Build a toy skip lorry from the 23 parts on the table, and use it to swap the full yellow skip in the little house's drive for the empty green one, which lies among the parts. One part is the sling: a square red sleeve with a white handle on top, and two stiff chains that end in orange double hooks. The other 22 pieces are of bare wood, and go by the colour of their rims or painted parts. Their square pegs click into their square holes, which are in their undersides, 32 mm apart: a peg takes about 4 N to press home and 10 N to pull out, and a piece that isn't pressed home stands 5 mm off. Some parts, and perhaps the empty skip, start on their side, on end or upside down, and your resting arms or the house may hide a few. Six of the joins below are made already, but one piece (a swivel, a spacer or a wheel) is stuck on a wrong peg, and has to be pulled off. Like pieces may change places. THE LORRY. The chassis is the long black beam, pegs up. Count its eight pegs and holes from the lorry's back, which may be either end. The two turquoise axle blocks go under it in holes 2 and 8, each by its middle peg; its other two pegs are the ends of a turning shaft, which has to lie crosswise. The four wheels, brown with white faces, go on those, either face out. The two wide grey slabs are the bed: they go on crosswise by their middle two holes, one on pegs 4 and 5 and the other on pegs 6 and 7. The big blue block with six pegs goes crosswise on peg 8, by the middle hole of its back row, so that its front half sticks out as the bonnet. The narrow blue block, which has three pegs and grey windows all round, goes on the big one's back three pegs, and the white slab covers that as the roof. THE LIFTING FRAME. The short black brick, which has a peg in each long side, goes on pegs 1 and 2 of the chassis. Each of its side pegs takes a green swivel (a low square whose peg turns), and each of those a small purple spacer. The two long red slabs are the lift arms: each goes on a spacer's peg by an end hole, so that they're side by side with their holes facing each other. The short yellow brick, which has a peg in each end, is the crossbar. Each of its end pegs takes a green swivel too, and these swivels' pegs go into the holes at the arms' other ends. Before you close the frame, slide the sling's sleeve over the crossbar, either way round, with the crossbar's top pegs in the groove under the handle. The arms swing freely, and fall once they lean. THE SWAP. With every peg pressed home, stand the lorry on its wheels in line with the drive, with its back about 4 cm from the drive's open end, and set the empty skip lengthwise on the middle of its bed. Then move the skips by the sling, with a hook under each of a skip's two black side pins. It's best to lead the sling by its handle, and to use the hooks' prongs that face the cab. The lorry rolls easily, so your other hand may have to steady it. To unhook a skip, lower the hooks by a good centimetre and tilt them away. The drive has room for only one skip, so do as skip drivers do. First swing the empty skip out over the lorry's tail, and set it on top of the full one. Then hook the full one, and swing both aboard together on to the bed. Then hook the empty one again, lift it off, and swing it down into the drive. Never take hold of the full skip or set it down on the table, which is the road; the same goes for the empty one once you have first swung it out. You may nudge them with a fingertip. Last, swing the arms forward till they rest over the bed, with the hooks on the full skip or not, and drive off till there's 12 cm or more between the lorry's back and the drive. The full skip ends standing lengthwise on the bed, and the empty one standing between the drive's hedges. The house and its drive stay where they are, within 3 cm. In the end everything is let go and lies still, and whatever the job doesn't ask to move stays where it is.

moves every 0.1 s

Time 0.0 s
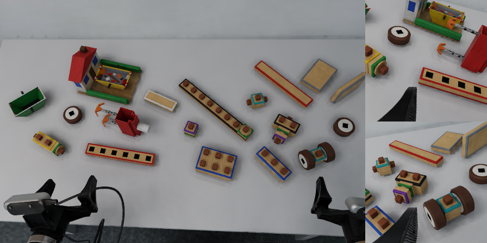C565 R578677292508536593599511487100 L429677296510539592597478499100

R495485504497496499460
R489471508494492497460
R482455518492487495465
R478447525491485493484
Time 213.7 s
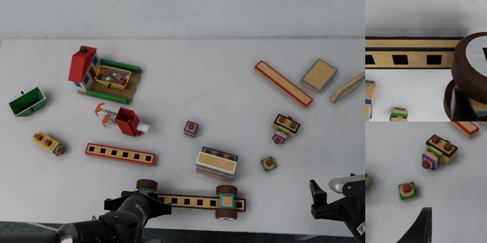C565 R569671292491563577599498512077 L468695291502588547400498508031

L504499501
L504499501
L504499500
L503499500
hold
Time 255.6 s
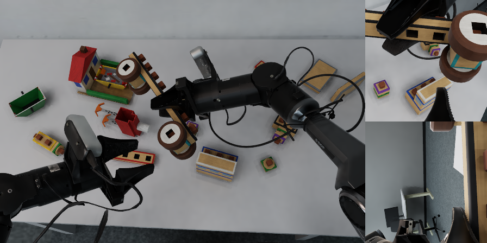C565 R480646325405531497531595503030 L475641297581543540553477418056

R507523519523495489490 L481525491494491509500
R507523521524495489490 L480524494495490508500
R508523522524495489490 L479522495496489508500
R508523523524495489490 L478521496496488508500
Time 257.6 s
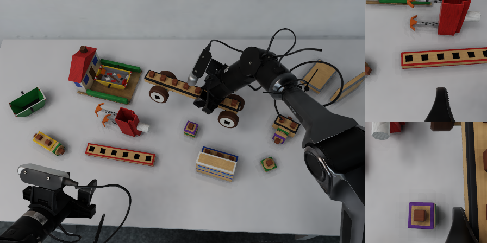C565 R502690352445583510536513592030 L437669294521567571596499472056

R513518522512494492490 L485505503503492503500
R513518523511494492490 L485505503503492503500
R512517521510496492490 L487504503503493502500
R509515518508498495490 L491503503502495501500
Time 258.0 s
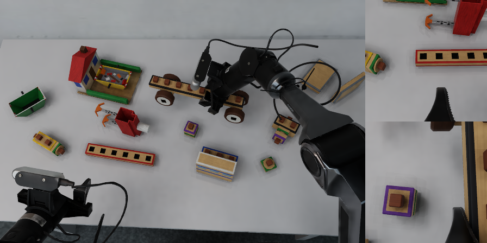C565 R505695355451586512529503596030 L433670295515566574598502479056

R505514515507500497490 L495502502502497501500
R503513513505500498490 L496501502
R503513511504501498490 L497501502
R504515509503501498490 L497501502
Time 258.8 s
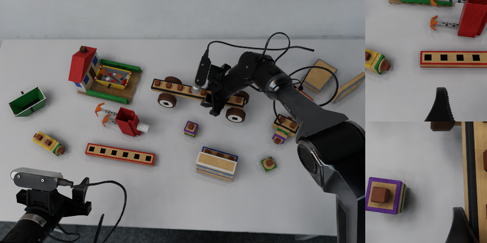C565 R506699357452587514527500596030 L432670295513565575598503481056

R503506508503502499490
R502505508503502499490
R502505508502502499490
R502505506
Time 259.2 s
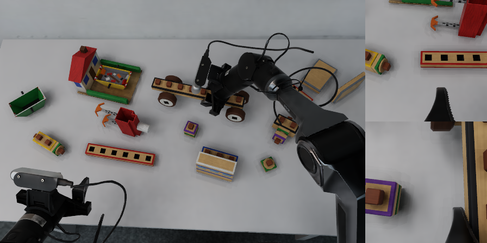C565 R506700358452587515528498596030 L432670296513565575598503481056

R502503504
R502500503
R501499502
hold
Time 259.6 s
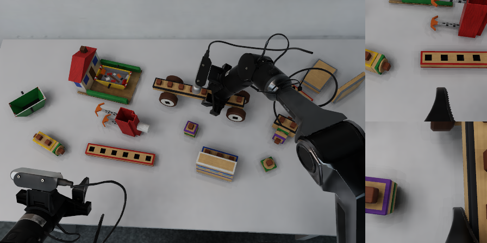C565 R507701359453587516528497596030 L432670296513565575598503481056

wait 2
R500502501
R501504502
R501507502
R501508502
R501509501500500500490
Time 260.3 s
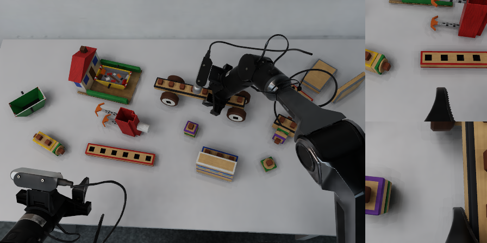C565 R507703360454587517529497596030 L432670296513565575598503481056

R501509500
R500507499
R500505498
R499504497
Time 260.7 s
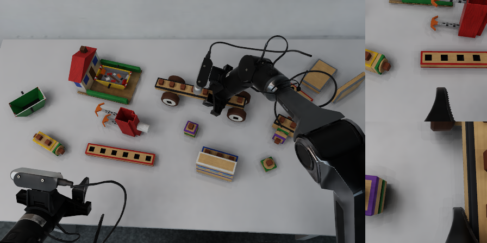C565 R507704360454587517529497596030 L432670296513565575598503481056

R499503497
R499503497
R499503497
R499502498
R500502498
R500502498
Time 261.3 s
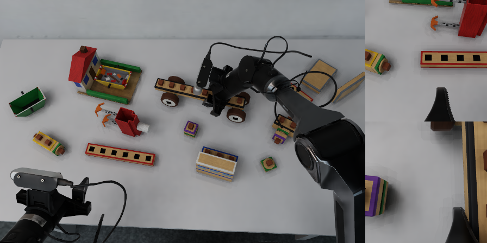C565 R507705360453587517529497596030 L432670296513565575598503481056

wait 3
R500500500
R500500500500500500490
R500500500500500500528
R500500500500500500528
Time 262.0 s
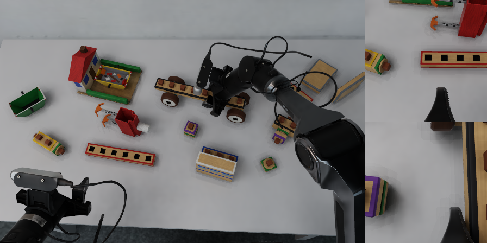C565 R507705360453587517529497596044 L432670296513565575598503481056

R500500500500500500522
hold
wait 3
R504492499
R508485498
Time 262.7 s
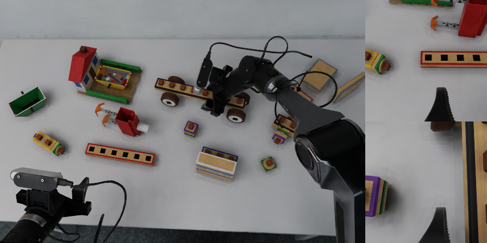C565 R507704360453587518529496596056 L432670296513565575598503481056

R513476496
R517470494
R520469492
R521469492
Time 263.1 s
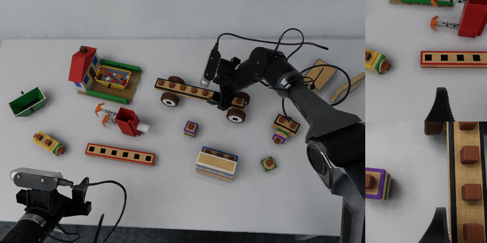C565 R512694360452586519530495595056 L432670296513565575598503481056

R522476496495507501500
R523483500492514503500
R524489503490520505500
R523492504488521506500
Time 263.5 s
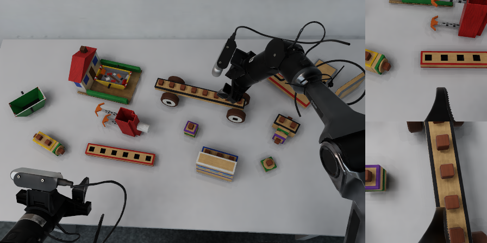C565 R519688361452585521544502590056 L432670296513565575598503481056

R522492505488522507500
R521492505488522508500
R521491505489522508540
R520491504489522508540
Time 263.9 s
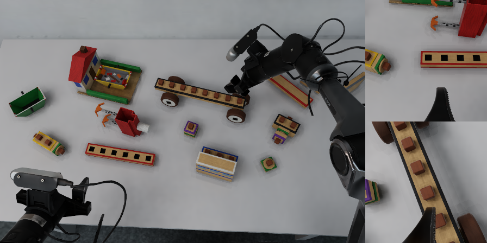C565 R527685364451584525564516575081 L432670296513565575598503481056

R521491503489522508528
R521491503489522509509
R521491503489522509500
R521491503488521509500
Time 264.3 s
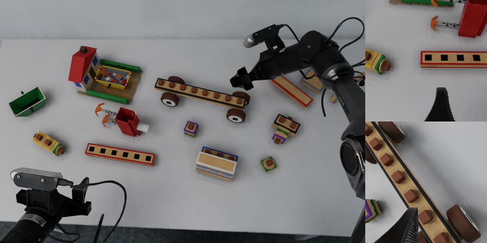C565 R534683366450582529579529554099 L432670296513565575598503481056

R521491503488521509500
R521491503489521509500
R521489503489521510500
R521490502489521510500
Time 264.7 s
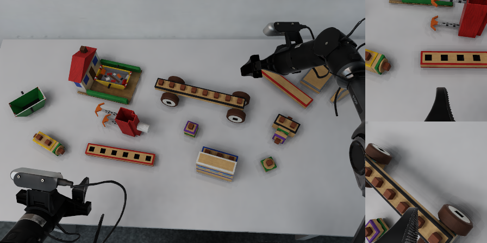C565 R541680368449580533586542530099 L432670296513565575598503481056

R521490501489521510500
R521491501489521510500
R521491500489521511500
R521491500489520511500
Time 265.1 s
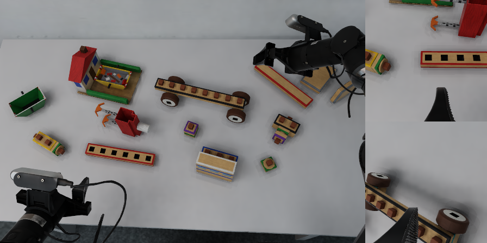C565 R549677369449578537584553504099 L432670296513565575598503481056

R521491499489520511500
R521491499489520511500
R521490499490520512500
R522491499490520512500
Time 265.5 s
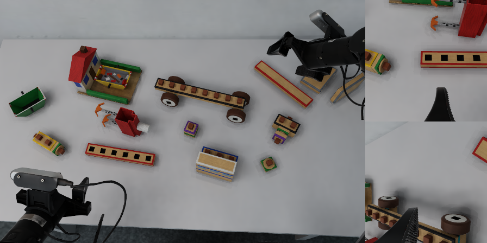C565 R556674370449575542575562479099 L432670296513565575598503481056

R522491498490520513500
R521491498490520513500
R521490498490520513500
R520490497490519513500
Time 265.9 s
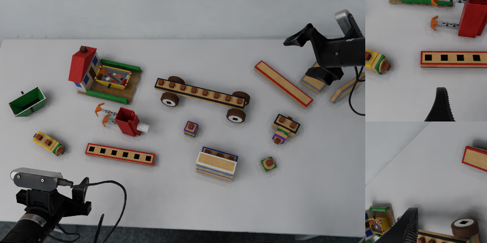C565 R564671371450573547558569456099 L432670296513565575598503481056

R521490497490519513500
R521491496490519514500
R521491496490519514500
R520490496490519514500
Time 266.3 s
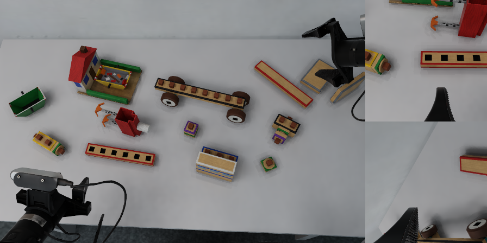C565 R572668371451570552536571439099 L432670296513565575598503481056

R520490495490519514500
R520490495491519515500
R521490494491518515500
R521490495491518515500
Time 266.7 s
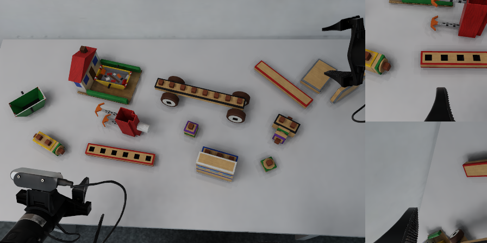C565 R580665370453567557510569428099 L432670296513565575598503481056

R520490494491518516500
R520490494492518516500
R519490493492518516500
R519490493492518516500
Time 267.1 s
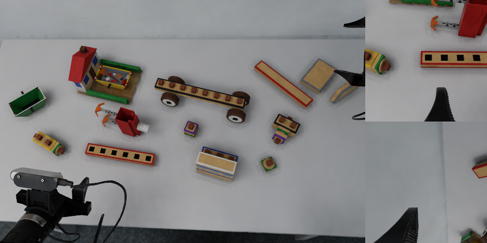C565 R588662369456564563482562424099 L432670296513565575598503481056

R520490492492518517500
R520490492492518517500
R520491492492517517500
R519491492493517517500
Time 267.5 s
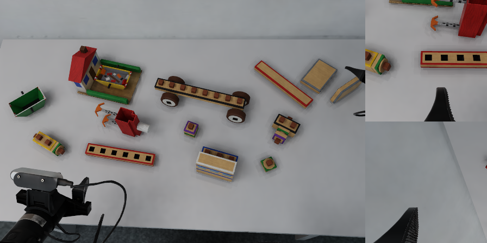C565 R596659367459561568456552427099 L432670296513565575598503481056

R519495492493517518500
R519498492492517518500
R519507493491516518500
R519515494490516518500
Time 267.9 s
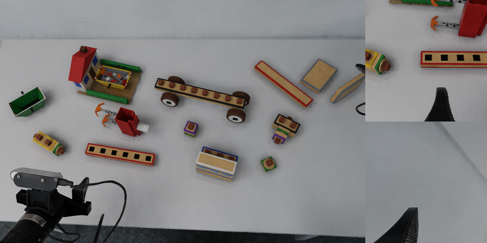C565 R603659365462559571434536435099 L432670296513565575598503481056

R516528496489513515500
R513540498488511513500
R510545499488508511500
R509546499489507508500
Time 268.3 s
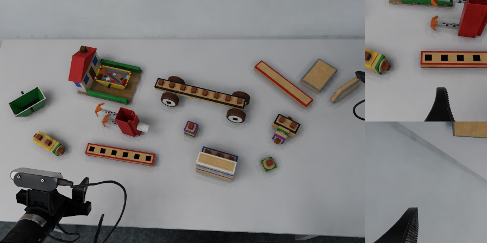C565 R607670364462562569423520439099 L432670296513565575598503481056

R507547499490506507500
R505546498490505506500
R504536498492504505500
R503531497493503504500
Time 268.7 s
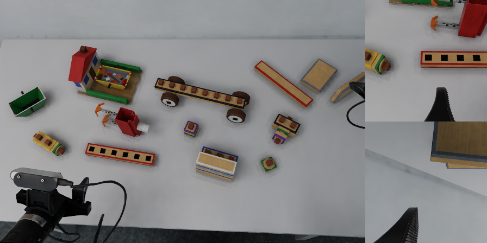C565 R609683364462566565420510442099 L432670296513565575598503481056

R502528496493503503500
R501527496494502503500
R501524496494502503500
R500520496495502503500
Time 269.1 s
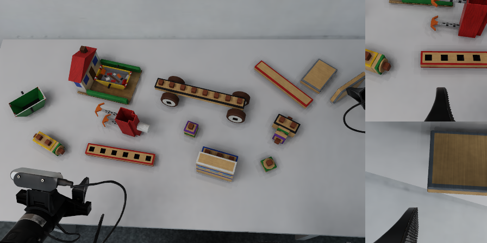C565 R609690363462568562418506443099 L432670296513565575598503481056

R500517496496502503500
R500516496496501502500
R500515497496501502500
R500514497496501502500
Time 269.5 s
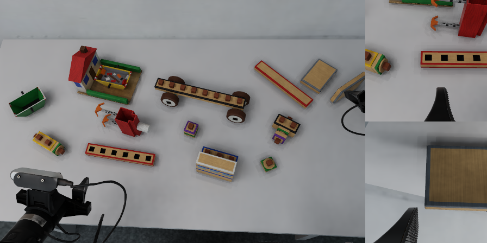C565 R609693362461569561417503444099 L432670296513565575598503481056

R500514497496501502500
R500512497497501502500
R500510497497501502500
R499507497
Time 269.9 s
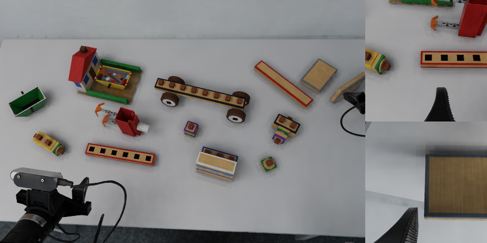C565 R609695362461570560417502444099 L432670296513565575598503481056

R500506497
R500506497
R500506497
R500505498
R499503498
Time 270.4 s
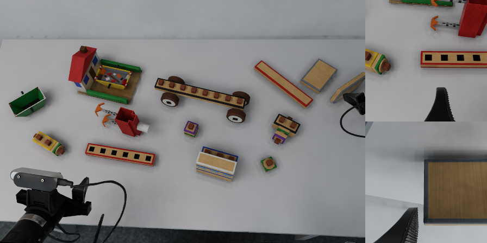C565 R609696362461570560417500445099 L432670296513565575598503481056

R499502499
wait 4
R499500500
R498501500500499501500
R498501500
R498500500
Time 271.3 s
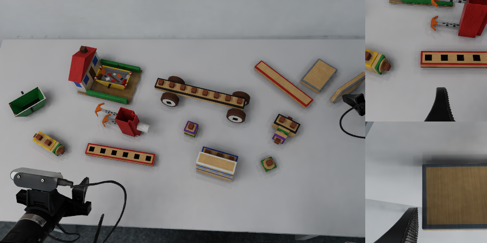C565 R609697361460570559417499445099 L432670296513565575598503481056

R498499501
R498498501
R498498501
R498498501
R499498501
hold
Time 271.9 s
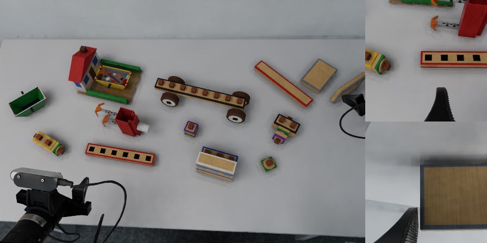C565 R609697361460570559417499444099 L432670296513565575598503481056

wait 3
R498503503
R495506505
R494508507501499500500
R494509509
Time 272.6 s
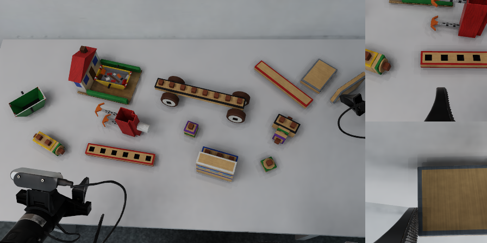C565 R608699362458570558417497444099 L432670296513565575598503481056

R495509510
R496509511
R498506508
R498505508
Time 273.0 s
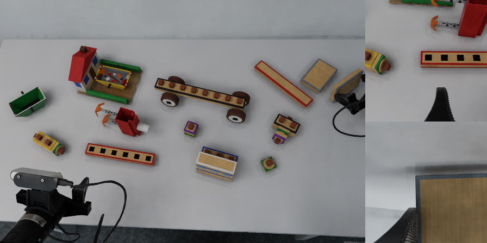C565 R606701365457569558418497443099 L432670296513565575598503481056

R499505507
R499505508
R498506508
R498506508
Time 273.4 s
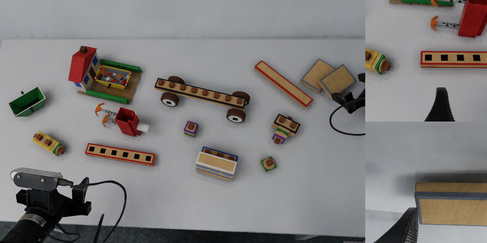C565 R605703366457569558418497443099 L432670296513565575598503481056

R498506508
R500504506
R501502504
R502501503
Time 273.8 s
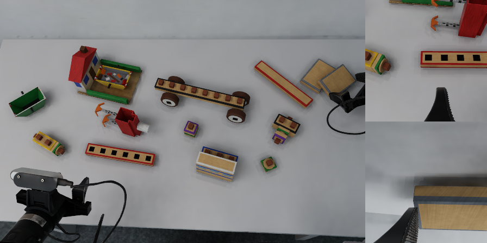C565 R604704367457569558418497443099 L432670296513565575598503481056

R502501503
R502501503
R502501503
R501501502
hold
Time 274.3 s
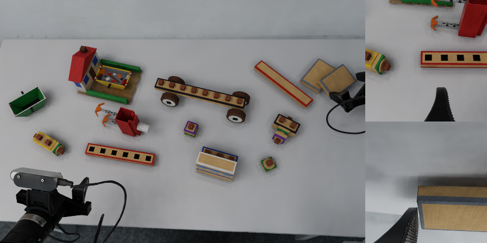C565 R604704368459570559418499443099 L432670296513565575598503481056

hold
hold
R500500500500500499460
R500500500500500500460
